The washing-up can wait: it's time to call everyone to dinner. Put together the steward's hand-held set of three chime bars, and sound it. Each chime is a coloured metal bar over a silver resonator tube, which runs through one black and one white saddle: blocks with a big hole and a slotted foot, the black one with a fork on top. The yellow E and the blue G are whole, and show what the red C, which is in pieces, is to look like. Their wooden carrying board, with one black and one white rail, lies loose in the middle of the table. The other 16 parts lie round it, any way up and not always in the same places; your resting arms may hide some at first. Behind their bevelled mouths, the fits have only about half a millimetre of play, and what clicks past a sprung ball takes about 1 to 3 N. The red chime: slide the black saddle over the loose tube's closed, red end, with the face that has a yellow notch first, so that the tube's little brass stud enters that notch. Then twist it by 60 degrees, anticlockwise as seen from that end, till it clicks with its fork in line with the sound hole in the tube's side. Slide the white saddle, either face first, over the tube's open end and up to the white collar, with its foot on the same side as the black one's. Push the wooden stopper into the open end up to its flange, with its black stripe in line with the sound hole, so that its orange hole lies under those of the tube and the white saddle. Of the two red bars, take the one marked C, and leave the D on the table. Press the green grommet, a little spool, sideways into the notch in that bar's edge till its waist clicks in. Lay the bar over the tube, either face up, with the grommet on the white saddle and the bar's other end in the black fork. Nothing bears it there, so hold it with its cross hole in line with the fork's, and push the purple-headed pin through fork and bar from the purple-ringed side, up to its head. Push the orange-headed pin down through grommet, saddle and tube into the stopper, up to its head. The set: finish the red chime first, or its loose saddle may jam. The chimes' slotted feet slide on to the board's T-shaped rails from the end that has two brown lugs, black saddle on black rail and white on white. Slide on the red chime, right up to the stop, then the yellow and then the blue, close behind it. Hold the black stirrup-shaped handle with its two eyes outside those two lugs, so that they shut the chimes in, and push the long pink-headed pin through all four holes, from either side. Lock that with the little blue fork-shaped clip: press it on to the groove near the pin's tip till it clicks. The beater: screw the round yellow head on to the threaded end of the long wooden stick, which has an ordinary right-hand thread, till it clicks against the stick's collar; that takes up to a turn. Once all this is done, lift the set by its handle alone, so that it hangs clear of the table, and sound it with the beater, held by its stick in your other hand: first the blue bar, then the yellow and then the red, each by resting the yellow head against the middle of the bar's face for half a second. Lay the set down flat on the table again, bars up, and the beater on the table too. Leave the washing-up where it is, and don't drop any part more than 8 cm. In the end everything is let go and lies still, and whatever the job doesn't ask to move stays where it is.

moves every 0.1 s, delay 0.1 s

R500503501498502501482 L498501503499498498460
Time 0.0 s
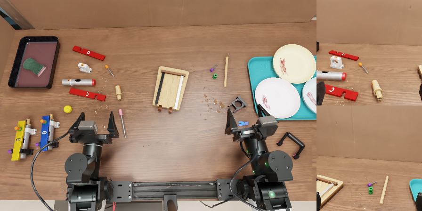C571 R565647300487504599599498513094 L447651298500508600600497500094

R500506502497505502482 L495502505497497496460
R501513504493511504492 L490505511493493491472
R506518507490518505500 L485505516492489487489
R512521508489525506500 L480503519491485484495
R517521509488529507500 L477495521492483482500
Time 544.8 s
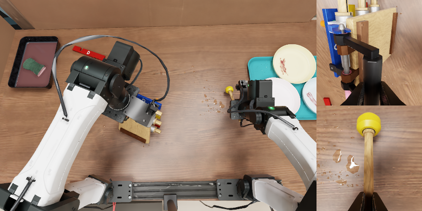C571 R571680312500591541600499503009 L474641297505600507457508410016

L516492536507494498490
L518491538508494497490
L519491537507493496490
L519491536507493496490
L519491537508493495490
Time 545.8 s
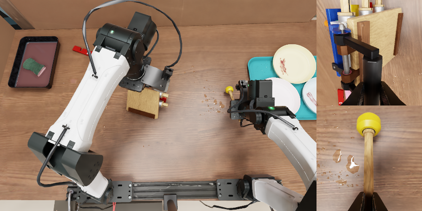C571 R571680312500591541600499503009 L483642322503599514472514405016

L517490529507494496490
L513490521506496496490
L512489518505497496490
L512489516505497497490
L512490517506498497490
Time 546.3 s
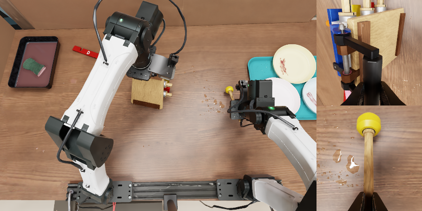C571 R571680312500591541600499503009 L487642330503599517478517404016

L511489514506498497490
L510489512505499497490
L510489513505499496490
L510489514506499496490
L510489513506499496490
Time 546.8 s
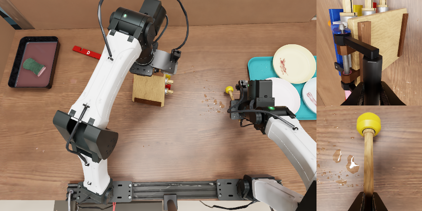C571 R571680312500591541600499503009 L488642333502598518481518404016

L510489512506499497490
L509489511505499497490
L508489508505499497490
L507489507505500497490
L507489506505500497490
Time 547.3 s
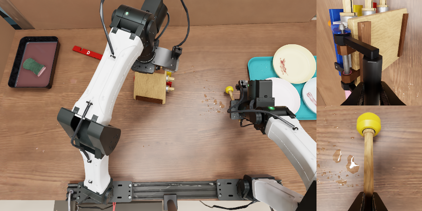C571 R571680312500591541600499503009 L489642335502598519482519403016

L507489506505500497490
L507489506505500497490
L506490505505501497490
L505491504504501498490
L503492503503500498490
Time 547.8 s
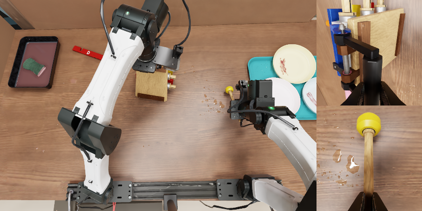C571 R571680312500591541600499503009 L490642336504598520482521404016

L501493502
L500495501
L499497500
L499497500
L499497500
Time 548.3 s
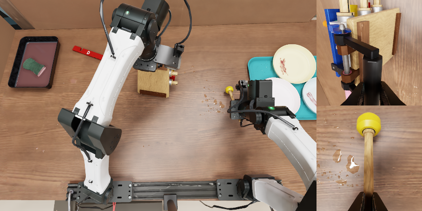C571 R571680312500591541600499503009 L491641337505597522483522404016

L500502500
L500507500
L499512499
L497517493497500501490
L494516486495500502490
L492517482494500503490
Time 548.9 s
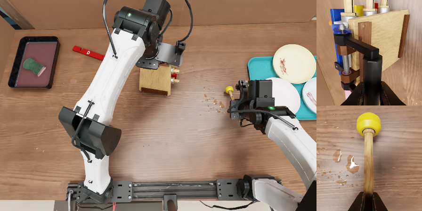C571 R571680312500591541600499503009 L493642341507596527483528406016

L493516483493500503490
L493516483493500503490
L493516484492500503490
L493516483492500503490
L492516479491500503490
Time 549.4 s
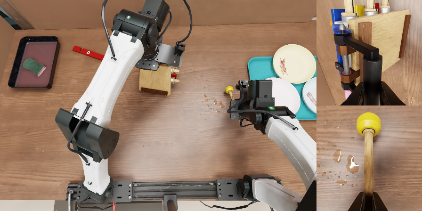C571 R571680312500591541600499503009 L493642341508595529484530406016

L491516474490500503490
L491516468489500503490
L491517464488500504490
L490518461487500504490
L490520460485499504490
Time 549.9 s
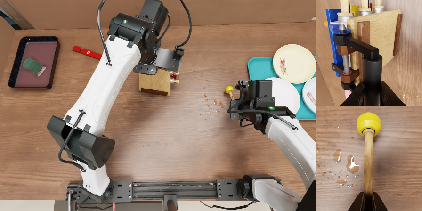C571 R571680312500591541600499503009 L492640335508596528482529406016

L490521457484499504490
L490522456484498504490
L489523454484498504490
L489523452483498504490
L488524450482498504490
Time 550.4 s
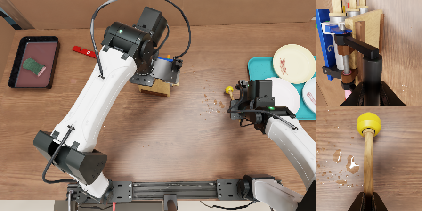C571 R571680312500591541600499503009 L490639324507597523481524405016

L488524449482498504490
L488524447481497504490
L489524447481497504490
L489525447481497504490
L489525446482497504490
